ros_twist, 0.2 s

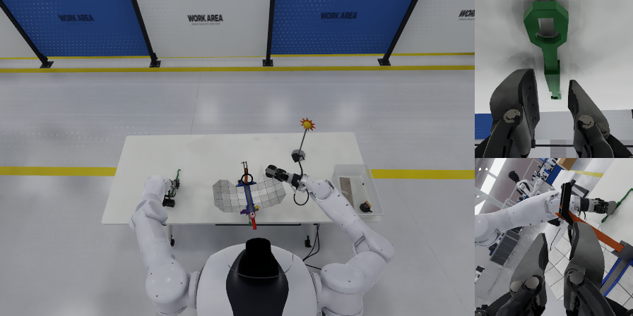R 509 -75 318, 34 93 12, 59 -11 -80, 22. L 601 433 16, 50 -7 -86, 14 99 0, 26. Camera -94 26 1335, 55 3 -84, 2 -100 -3

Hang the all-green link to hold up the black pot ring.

right_twist: {linear: {x: 0.000, y: 0.000, z: 0.000}, angular: {x: 0.00, y: 0.00, z: 0.00}}
right_gripper: {position: 0.023}
left_twist: {linear: {x: 0.000, y: 0.000, z: 0.000}, angular: {x: 0.03, y: -0.01, z: 0.00}}
left_gripper: {position: 0.000}
